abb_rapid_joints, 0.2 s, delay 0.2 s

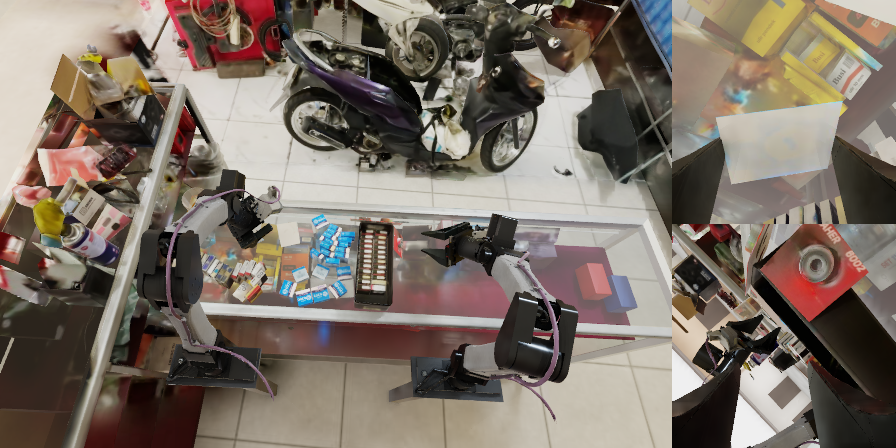R joints -12 85 43 -14 -47 68, 325 -231 128, 53 63 -57, -65 -13 -74, 47. L joints -3 105 69 -39 13 51, 360 282 46, 23 -24 -94, -82 -57 -5, 73. Camera -104 10 1003, 47 1 -88, 5 -100 1
T_ROB_R: MoveAbsJ [-12.0,85.1,43.0,-14.1,-46.6,67.5], vmax, fine, tool0;
T_ROB_R: g_MoveTo 46.7;
T_ROB_L: MoveAbsJ [-2.9,105.1,68.8,-39.4,13.2,51.2], vmax, fine, tool0;
T_ROB_L: g_MoveTo 73.1;

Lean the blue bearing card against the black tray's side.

T_ROB_R: g_MoveTo 46.9;
T_ROB_L: MoveAbsJ [-10.6,94.7,62.2,-31.5,14.4,33.8], vmax, fine, tool0;
T_ROB_L: g_MoveTo 31.3;
